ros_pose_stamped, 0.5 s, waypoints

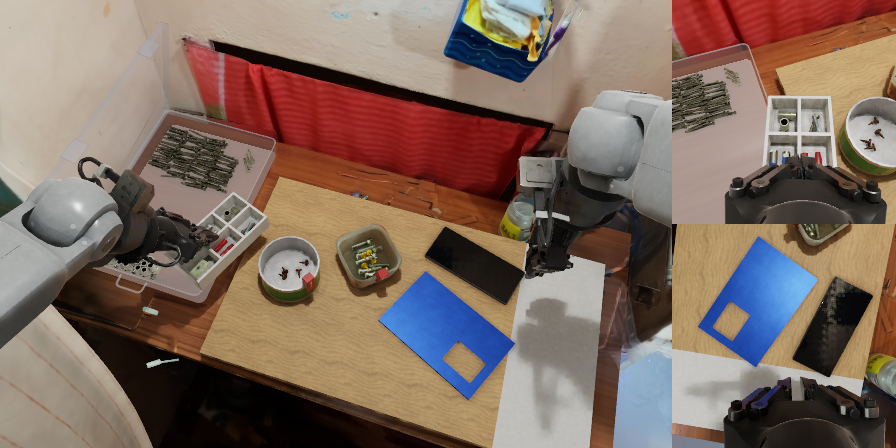R 383 -338 163, -1 0 -100, 92 -39 0, 13. L 597 98 110, 31 -47 -82, -82 -57 2, 4. Camera 123 27 896, 49 -14 -86, -27 -96 0
right_pose: {position: {x: 0.3830, y: -0.3385, z: 0.1629}, orientation: {x: -0.833, y: -0.553, z: 0.003, w: 0.001}}
right_gripper: {position: 0.0128}
left_pose: {position: {x: 0.5970, y: 0.0979, z: 0.1097}, orientation: {x: 0.847, y: -0.441, z: 0.258, w: 0.145}}
left_gripper: {position: 0.0040}

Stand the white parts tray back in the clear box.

right_pose: {position: {x: 0.3831, y: -0.3384, z: 0.1629}, orientation: {x: -0.833, y: -0.553, z: 0.003, w: 0.001}}
right_gripper: {position: 0.0127}
left_pose: {position: {x: 0.6546, y: 0.1275, z: 0.0840}, orientation: {x: 0.909, y: -0.291, z: 0.282, w: 0.099}}
left_gripper: {position: 0.0000}
